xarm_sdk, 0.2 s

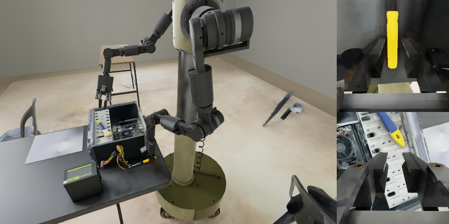R 609 -87 258, 19 37 -91, 98 0 20, 19. L 298 162 34, 8 -19 -98, 41 -89 21, 22. Base. Camera 204 899 876, -2 -82 -56, -100 3 0
right.set_servo_cartesian([609.4, -87.0, 257.5, 167.5, -20.9, 94.6])
right.set_gripper_position(209)
left.set_servo_cartesian([297.8, 162.4, 33.6, 168.1, 0.1, 24.4])
left.set_gripper_position(240)
base.move(0.0, 0.0, 0.0)

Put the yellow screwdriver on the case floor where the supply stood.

right.set_servo_cartesian([609.3, -86.8, 257.3, 167.5, -21.0, 94.6])
right.set_gripper_position(214)
left.set_servo_cartesian([298.6, 162.7, 30.9, 168.1, 0.0, 24.4])
left.set_gripper_position(242)
base.move(0.0, 0.1, 0.0)
